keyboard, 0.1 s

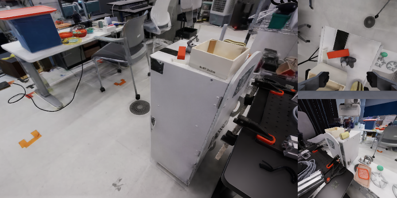R 158 128 589, 14 98 -16, 40 9 91, 75. Camera 239, 0 65 76, 100 1 0

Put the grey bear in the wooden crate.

> d2 f11 s1 z3
